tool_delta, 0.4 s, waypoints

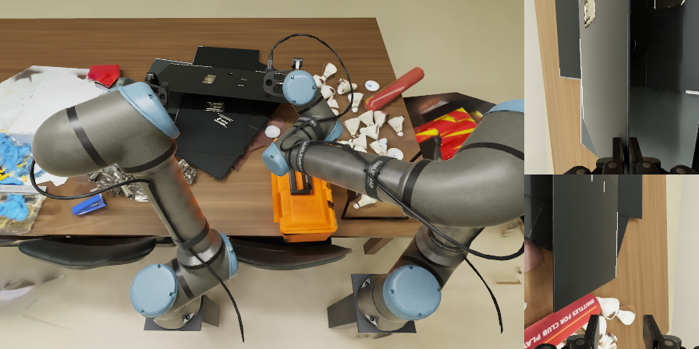R 96 727 746, 3 64 76, 8 -76 64, 40. L -384 846 825, 10 65 75, -8 76 -65, 8. Camera 993, -1 88 48, 100 1 0

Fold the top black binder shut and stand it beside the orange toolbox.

R500500516500499500501 L500434488501500500492
